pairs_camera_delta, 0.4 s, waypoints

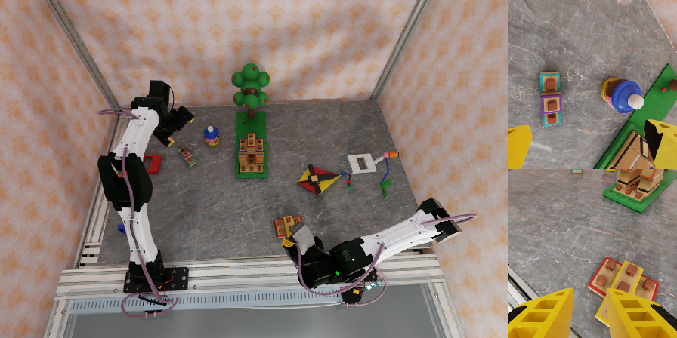R 113 218 871, -56 -31 77, 75 -58 32, 27. L -272 -144 1030, 15 14 98, 68 -74 0, 92. Camera 956, 0 -52 -85

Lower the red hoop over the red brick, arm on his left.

R: position x=-4 y=-8 z=-9 rotation rx=+1.5 ry=-2.3 rz=+3.1 grip=-1 | L: position x=-71 y=+35 z=+13 rotation rx=-13.0 ry=-9.9 rz=-16.6 grip=+1
